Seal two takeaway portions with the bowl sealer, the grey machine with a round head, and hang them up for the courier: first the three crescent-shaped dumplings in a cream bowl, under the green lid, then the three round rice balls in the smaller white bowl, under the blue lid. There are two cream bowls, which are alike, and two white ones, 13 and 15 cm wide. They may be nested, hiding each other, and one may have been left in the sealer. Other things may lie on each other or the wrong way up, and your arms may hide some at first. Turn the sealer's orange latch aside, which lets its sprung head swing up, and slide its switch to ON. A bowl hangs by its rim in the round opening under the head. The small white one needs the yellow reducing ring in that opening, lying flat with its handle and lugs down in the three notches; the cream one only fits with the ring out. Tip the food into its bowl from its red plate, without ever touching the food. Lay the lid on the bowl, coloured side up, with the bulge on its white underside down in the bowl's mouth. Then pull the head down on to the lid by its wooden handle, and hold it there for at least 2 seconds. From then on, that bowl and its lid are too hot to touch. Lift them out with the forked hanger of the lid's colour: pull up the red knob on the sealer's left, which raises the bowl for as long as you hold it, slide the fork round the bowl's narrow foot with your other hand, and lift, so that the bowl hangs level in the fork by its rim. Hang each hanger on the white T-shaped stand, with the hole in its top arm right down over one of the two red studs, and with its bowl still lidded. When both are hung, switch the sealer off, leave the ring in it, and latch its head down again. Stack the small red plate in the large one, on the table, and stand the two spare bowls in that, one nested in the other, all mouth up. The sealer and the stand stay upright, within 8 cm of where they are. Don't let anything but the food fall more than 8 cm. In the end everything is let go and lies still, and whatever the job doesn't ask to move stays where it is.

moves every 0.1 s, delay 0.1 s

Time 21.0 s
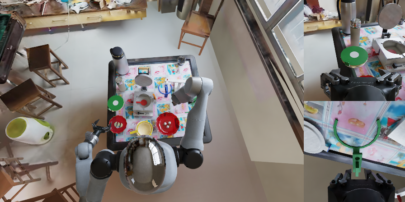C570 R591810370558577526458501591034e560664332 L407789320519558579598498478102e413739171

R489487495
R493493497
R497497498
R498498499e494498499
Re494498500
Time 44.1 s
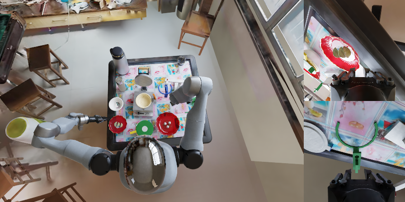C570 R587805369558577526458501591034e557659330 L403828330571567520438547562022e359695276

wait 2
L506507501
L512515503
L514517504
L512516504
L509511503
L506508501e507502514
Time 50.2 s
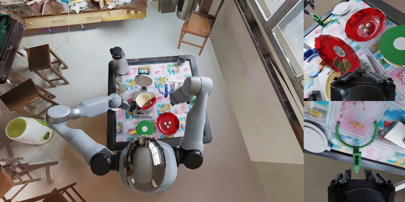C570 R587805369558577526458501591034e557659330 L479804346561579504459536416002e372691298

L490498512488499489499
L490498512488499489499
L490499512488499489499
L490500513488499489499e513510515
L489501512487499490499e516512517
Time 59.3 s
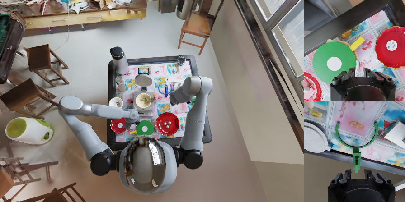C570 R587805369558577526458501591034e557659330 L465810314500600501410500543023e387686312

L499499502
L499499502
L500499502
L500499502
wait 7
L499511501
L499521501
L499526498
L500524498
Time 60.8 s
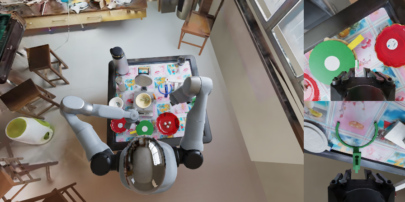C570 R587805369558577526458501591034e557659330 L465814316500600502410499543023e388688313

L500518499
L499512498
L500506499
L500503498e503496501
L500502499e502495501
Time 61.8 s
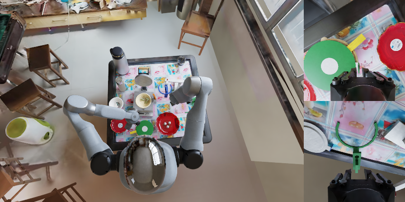C570 R587805369558577526458501591034e557659330 L465821316500600501410499543009e390691315

L500500499e502497501
hold
L500501498
L500501498
L500501498
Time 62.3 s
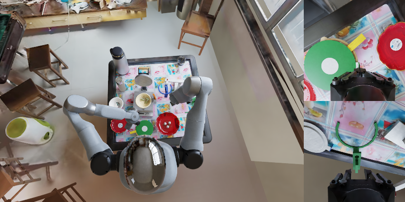C570 R587805369558577526458501591034e557659330 L465821316500600501410499543003e390690315

L500501498
L500501498
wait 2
L499488502500498500499
L499475505500497500499
L498478533501487499499
L497488556501476499499
L493495573502470500499
L493494576502470500499
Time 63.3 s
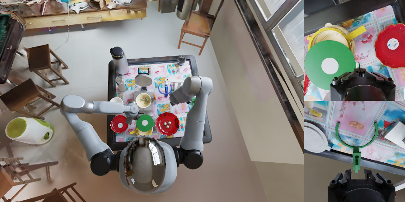C570 R587805369558577526458501591034e557659330 L464814328500600499402500520003e389687314

L493495573501470500499
L493495572501470501499
L494496560501476501499
L495496549501481500499
L495498529501488500499
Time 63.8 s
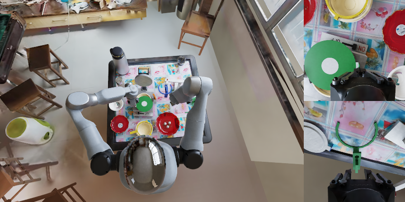C570 R587805369558577526458501591034e557659330 L462812359500600500404500473003e395688318

L497498518501494500499
L500499506
L500499503e503496501
Le502495501
L499498502
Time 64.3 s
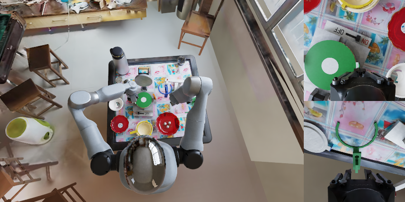C570 R587805369558577526458501591034e557659330 L461812364500600500406500465003e397689319

L500498502
L500498502
L500498502
L500499502
L500499502
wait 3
L500507501
L500514502
L499516500
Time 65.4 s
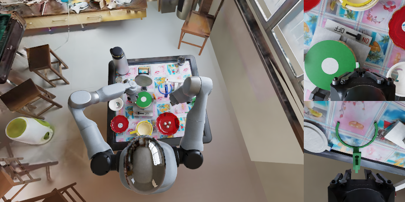C570 R587805369558577526458501591034e557659330 L461813366500600501406501466003e397689319

L499512499
L499505500
L499503500e503497501
Le502496501
hold
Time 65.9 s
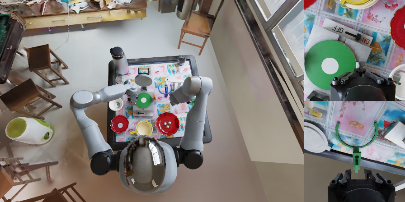C570 R587805369558577526458501591034e557659330 L461817365500600500406500466003e398691320

hold
L500499500500499500518
L500499500500499500518
L500499500500500500515
L499499500500500500505
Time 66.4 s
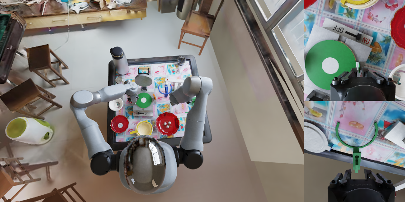C570 R587805369558577526458501591034e557659330 L461817365500600500406500465016e399690320

L499490500
L500481500e499484497
L501477500e498483496
L500479499
L500487497
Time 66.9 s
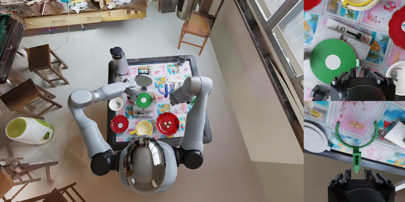C570 R587805369558577526458501591034e557659330 L461810366500600500406500465019e398685319

L500491499
L500497498
L500499498
L499500498
hold
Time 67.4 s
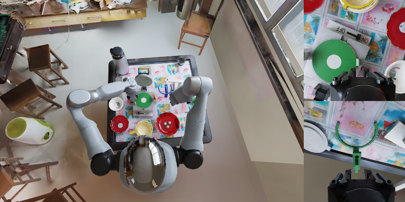C570 R587805369558577526458501591034e557659330 L461807366500600500406500465019e398683319

hold
hold
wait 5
L504491508502496496533
L507483515504491491533
L511470529507483484524
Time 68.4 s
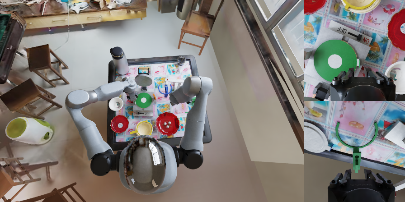C570 R587805369558577526458501591034e557659330 L461805367504600502408504462036e395684317

L514462536508479479508
L515456541509477477500
L516455542509476476500
L517455541509476476500
L516456541509475476500
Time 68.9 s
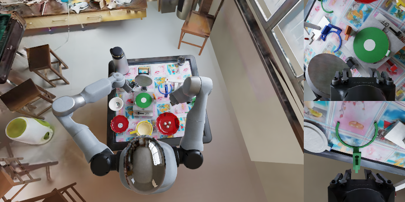C570 R587805369558577526458501591034e557659330 L469784387537590525438543434051e381685307

L516458539509476476500
L516457539509476476500
L514464542507480480500
L513471546506484484500
L511490545503491491500
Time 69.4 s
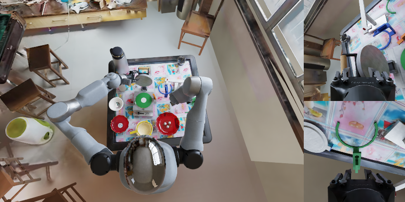C570 R587805369558577526458501591034e557659330 L477762409552565555490569428051e376691302

L510507539501497497500
L509516529e524500522
L509517522e521498518
L506513514
L504508510
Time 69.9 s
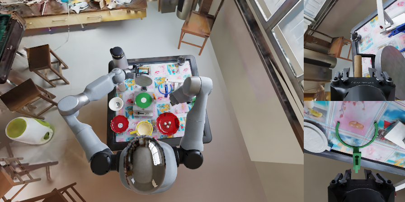C570 R587805369558577526458501591034e557659330 L483765424553561559498571429051e384693311

L500506505
L500504502
L500502501
L500502501
L500502501
hold
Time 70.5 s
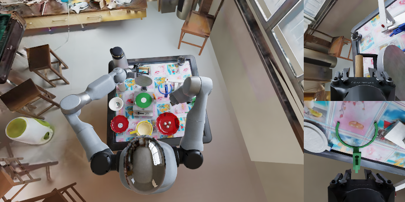C570 R587805369558577526458501591034e557659330 L484766426553561559498571429051e386694313

hold
hold
hold
L500501500500500500460
L500501500500500500460
L500500500500500501460
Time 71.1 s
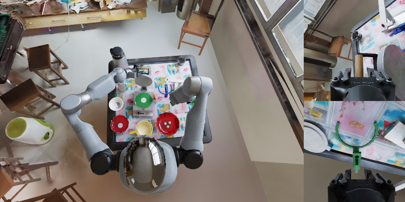C570 R587805369558577526458501591034e557659330 L484767426552561559498571429033e387694313

L500499500500500500477
L500500499500500500479
L500500500500500500479
L499495486496500501479
L499490473493500501490
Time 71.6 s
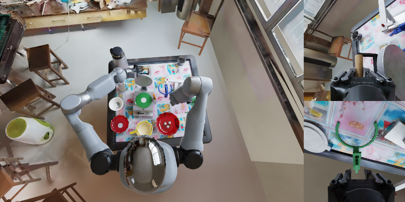C570 R587805369558577526458501591034e557659330 L484767425552562559498570429022e386693312

L499488454490500501490
L498488442488500500490
L498494435486501500490
L499500434486501501490
L499508435486501501490
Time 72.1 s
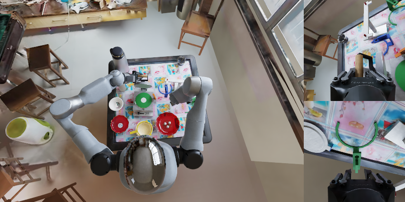C570 R587805369558577526458501591034e557659330 L482763401551572546498555416022e378688305

L499514434486501501490
L499522436486501501490e489493486
L499528437485501501490e492494489
L499535441485501501490
L499541442484502501490
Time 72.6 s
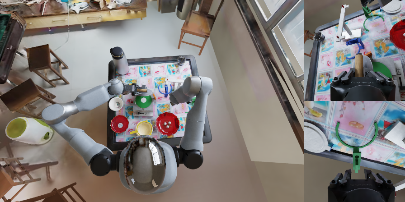C570 R587805369558577526458501591034e557659330 L481772373551581529498534406022e373686298

L498549446484502501490
L498554451484501501490
L499556461485500501490e509509512
L499556469486500501490e514508517
L499542481490501501490
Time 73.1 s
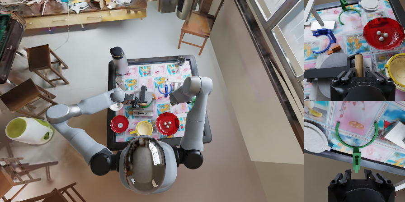C570 R587805369558577526458501591034e557659330 L480796350550586506497508400022e373691300

L499530489493501501490
L500518494496500500490
L500513496497500500490
L500506497e506493506
L500503499e505491505
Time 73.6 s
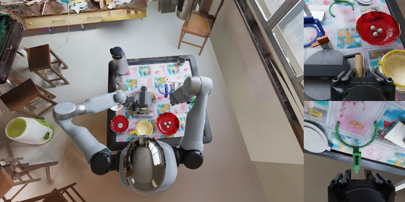C570 R587805369558577526458501591034e557659330 L480808346550587497497499400022e377694304

L500503499
L500503498
L500503498
L500503498
L500503498
L500503498
L500503498
L500503498
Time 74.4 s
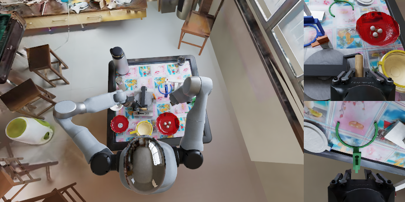C570 R587805369558577526458501591034e557659330 L480808346550587497497498400022e378692305

L500503499
L500503499
L500503498
L500503498
L500503498
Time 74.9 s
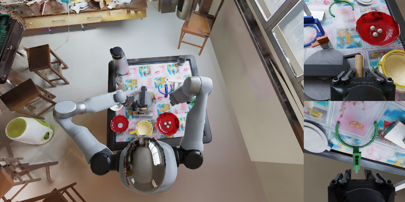C570 R587805369558577526458501591034e557659330 L480808346550587497497498400022e378692305

L500503498
L500503498
L500503498
L500503499
L500503499
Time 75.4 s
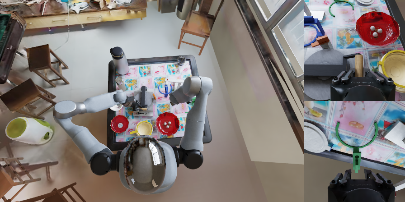C570 R587805369558577526458501591034e557659330 L480808346550587497497498400022e378692305

L500503498
L500503498
L500503498
L500503498
L500503498
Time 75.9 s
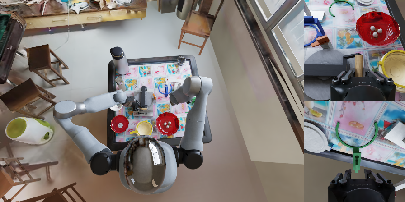C570 R587805369558577526458501591034e557659330 L480808346550587497497498400022e378692305

L500503498
L500503498
L500503499
L500503499
L500503498
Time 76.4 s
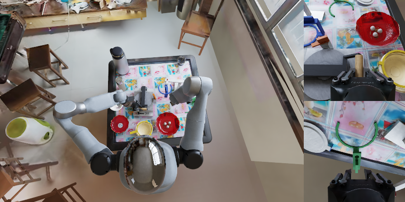C570 R587805369558577526458501591034e557659330 L480808346550587497497498400022e378692305

L500503498
L500489503504500500514
L500475507507500500506
L501462512509500500500
L503457516510501500500
